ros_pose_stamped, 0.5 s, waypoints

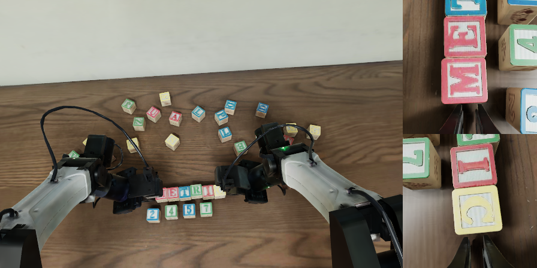R 363 -96 20, -2 56 -83, 100 1 -2, 11. L 361 116 20, -2 -57 -82, -100 -1 3, 12. Camera 168 -15 749, 45 -2 -89, -7 -100 -1
right_pose: {position: {x: 0.3629, y: -0.0964, z: 0.0199}, orientation: {x: -0.676, y: -0.677, z: -0.201, w: 0.213}}
right_gripper: {position: 0.0111}
left_pose: {position: {x: 0.3611, y: 0.1165, z: 0.0198}, orientation: {x: 0.683, y: -0.668, z: 0.199, w: 0.220}}
left_gripper: {position: 0.0117}

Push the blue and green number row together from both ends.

right_pose: {position: {x: 0.3321, y: -0.1062, z: 0.0378}, orientation: {x: -0.674, y: -0.679, z: -0.211, w: 0.202}}
right_gripper: {position: 0.0109}
left_pose: {position: {x: 0.3254, y: 0.1615, z: 0.0315}, orientation: {x: 0.675, y: -0.674, z: 0.210, w: 0.214}}
left_gripper: {position: 0.0107}
